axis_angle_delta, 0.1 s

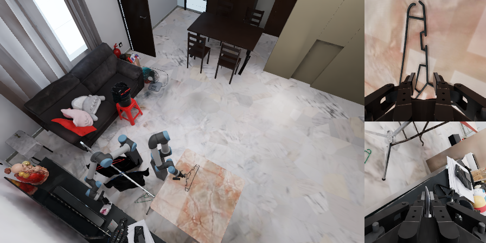R 716 -10 705, -3 84 -54, 44 50 75, 5. L 59 668 819, -17 46 -87, 22 -84 -49, 30. Camera 608 923 3115, -47 -23 -85, -44 90 0

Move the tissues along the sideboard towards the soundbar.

right position: 0.0 0.2 -0.3; rotation: 0.06 0.03 1.00 0.3; gripper: 0.0
left position: 0.0 0.0 0.0; rotation: 0.75 -0.67 0.03 0.1; gripper: 3.0
